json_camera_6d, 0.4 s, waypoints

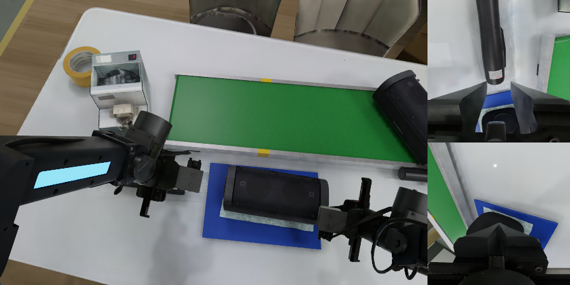R 275 150 693, -28 -11 95, -14 99 7, 0. L -112 79 687, 14 25 96, 20 -95 22, 32. Camera 760, 0 -41 -91
{"right": {"position": [0.275, 0.150, 0.693], "rotation": [0.948, 0.114, 0.295, -0.141, 0.987, 0.072], "gripper": 0.000}, "left": {"position": [-0.112, 0.079, 0.687], "rotation": [-0.969, -0.164, 0.182, 0.203, -0.954, 0.219], "gripper": 0.032}}

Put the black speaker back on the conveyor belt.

{"right": {"position": [0.275, 0.150, 0.692], "rotation": [0.948, 0.115, 0.296, -0.142, 0.987, 0.072], "gripper": 0.000}, "left": {"position": [-0.071, 0.098, 0.693], "rotation": [-0.923, -0.151, 0.353, 0.196, -0.976, 0.096], "gripper": 0.016}}
